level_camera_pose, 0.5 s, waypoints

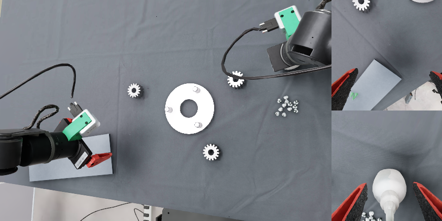R 52 654 174, -6 98 20, 96 0 28, 63. L -403 551 -15, 10 99 7, 70 -2 -72, 98. Camera 703, -36 93 9, 93 36 0
R513663294494598520596500528063 L399638246510599507570498428098

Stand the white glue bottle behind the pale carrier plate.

R513660294494598520596500528024
